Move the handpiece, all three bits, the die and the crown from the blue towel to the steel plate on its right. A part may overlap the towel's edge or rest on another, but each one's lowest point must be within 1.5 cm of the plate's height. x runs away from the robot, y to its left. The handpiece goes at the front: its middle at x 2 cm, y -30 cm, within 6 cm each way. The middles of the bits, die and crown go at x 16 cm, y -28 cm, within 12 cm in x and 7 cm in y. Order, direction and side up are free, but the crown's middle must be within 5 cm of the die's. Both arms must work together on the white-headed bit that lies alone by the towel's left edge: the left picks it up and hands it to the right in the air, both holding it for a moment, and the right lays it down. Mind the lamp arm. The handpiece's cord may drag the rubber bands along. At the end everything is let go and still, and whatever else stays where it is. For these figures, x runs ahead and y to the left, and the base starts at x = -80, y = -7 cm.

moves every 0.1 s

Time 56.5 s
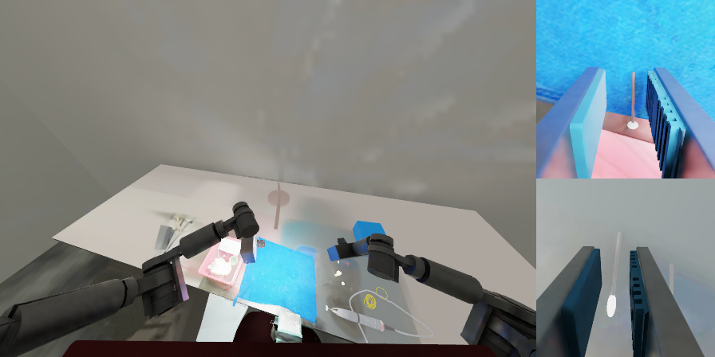C538 R573671328496595530599500515015e628608268 L481669326506600500504500400018e427604289 E500539

R497471496 L501514496500499500490
R488471487499501507500 L501513497
R479475478497503515500 L500510499
R468476467495505522500 L500506500
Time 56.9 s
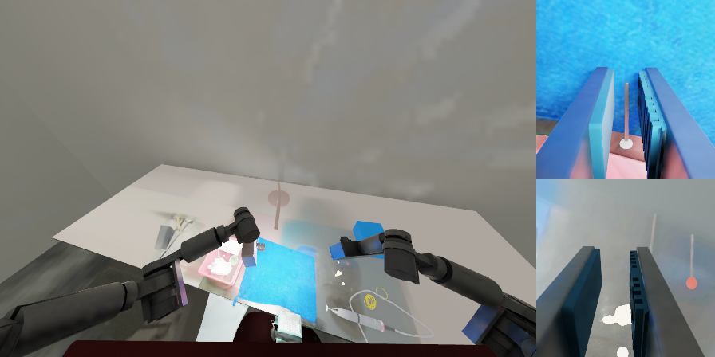C538 R568661323486595529599510512015e630607268 L481673326505600500505500400012e427606287 E500539

R460475460495506527500 L500504500
R458475456495506529507e508519457 L500502500500500500488
R458474455494506529507e504520450 L500501500500500500488
R459475457494506528505 L500497500e504502497
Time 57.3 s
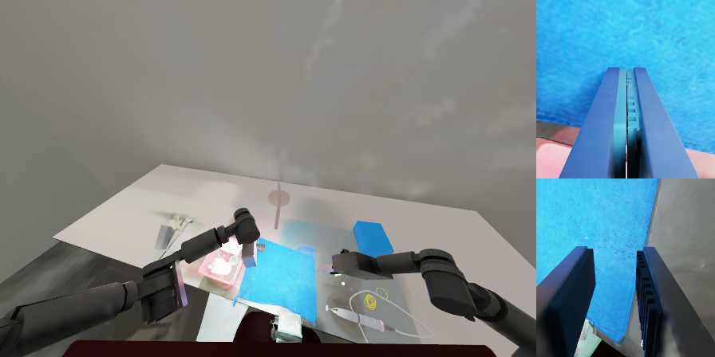C538 R551650305451584525587550501022e634614251 L481674326505600500505500400001e427606287 E500539

R461476460495506526500 L500493500e504501498
R471482469496505519500 L501487497
R480487477497503514500 L501482495
R487492487499502509500 L502484485
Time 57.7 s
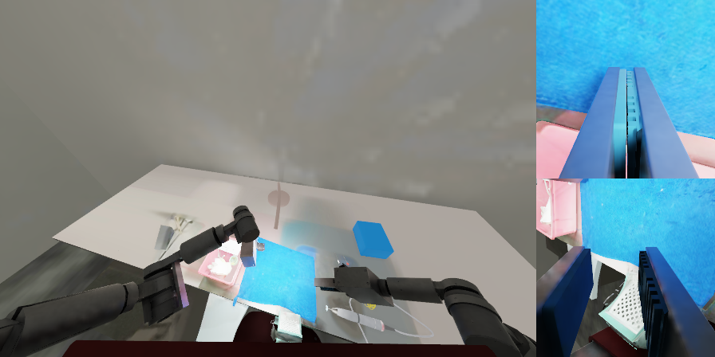C538 R538642292430567524567573492024e632619232 L481670324505600500505500400001e428607287 E500539

R491496491498502506500e462521471 L503488476
R496497496499501503500 L503492475
R498498498 L503494478
Re489505497 L502496485
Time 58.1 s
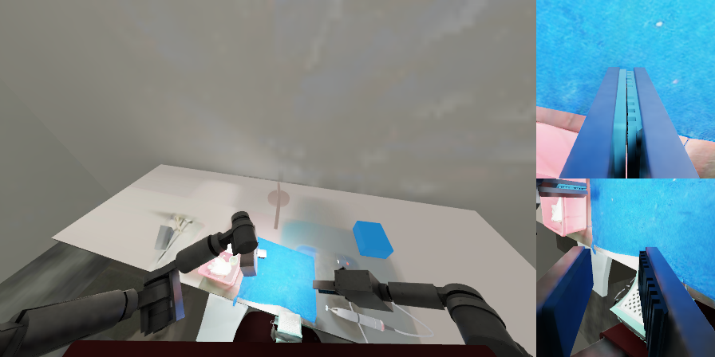C538 R536641290427564524563577490024e621624225 L483665314505600500505500400001e428610283 E500539

L501498491
L500499496
hold
hold
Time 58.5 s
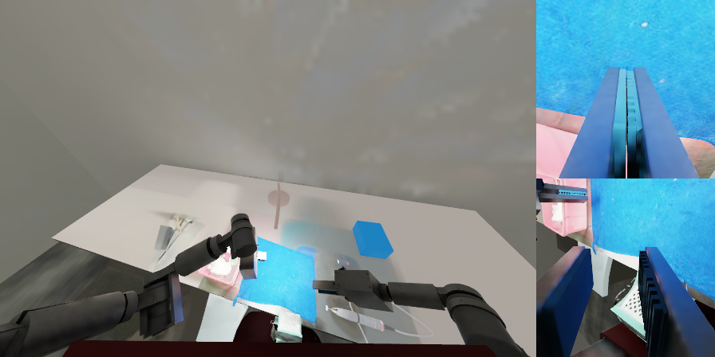C538 R536641290427564524563577490024e619625224 L483665313505600500505500400001e428611282 E500539

hold
L502499499499499499500
R499500500 L503498499498497499500
R497500501 L507496497496493497500
R496500501 L511494495495490495500
R495500501 L516492493491484492500
